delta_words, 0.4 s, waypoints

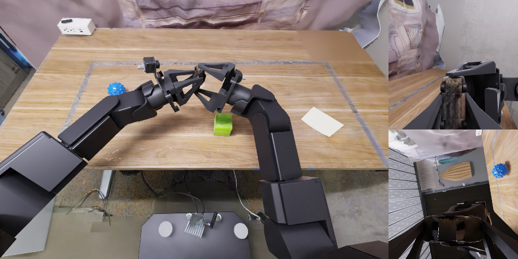R 18 327 342, -91 -13 40, -22 96 -17, 72. L 12 322 342, 90 -25 35, 34 -9 -94, 29. Base. Camera 513, 1 87 50, 100 -2 0

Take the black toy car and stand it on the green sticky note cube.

R right 0 tipaway 0 close 41 L open 32 B500500500
